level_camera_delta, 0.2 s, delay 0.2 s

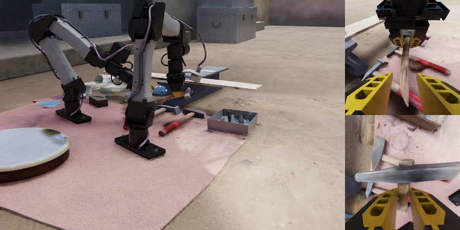R 20 339 1413, 8 100 -2, -11 -1 -99, 21. L -87 325 1424, 86 51 -4, -4 0 -100, 44. Camera 454, 0 29 96, 100 0 0

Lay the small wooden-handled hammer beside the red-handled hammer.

R500500500500500500479 L523519497501503500499
